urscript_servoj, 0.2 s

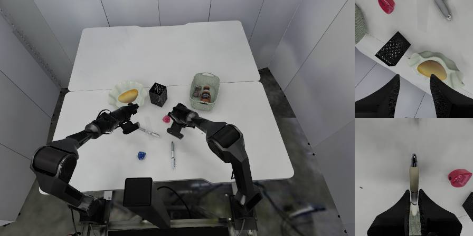R joints 37 123 -86 -20 47 -102, 390 -74 56, 31 -7 -95, 47 88 9, 10. L joints -20 94 -53 21 3 117, 420 170 151, 72 -22 -66, -19 85 -49, 46. Camera -124 -49 963, 52 0 -86, -2 -100 -1
servoj([0.6431, 2.1383, -1.4927, -0.3404, 0.8277, -1.7804]) # right
rq_move(229) # right
servoj([-0.3440, 1.6473, -0.9277, 0.3749, 0.0601, 2.0462]) # left
rq_move(136) # left

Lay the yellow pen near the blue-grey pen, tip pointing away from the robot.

servoj([0.6241, 2.1198, -1.4685, -0.2838, 0.8675, -1.6055]) # right
rq_move(255) # right
servoj([-0.3762, 1.6922, -0.9736, 0.4177, 0.1343, 1.9949]) # left
rq_move(135) # left
